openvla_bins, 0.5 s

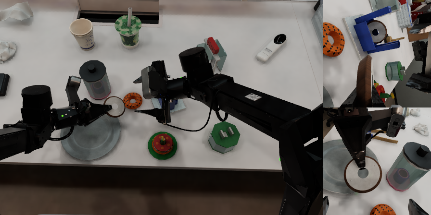R -62 -30 695, -92 16 35, -7 -97 24, 82. L -154 5 720, 85 -19 49, 44 -28 -86, 13. Camera 737, 2 -47 -88

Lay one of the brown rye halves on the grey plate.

119 135 137 134 119 115 239 128 128 128 128 128 128 22
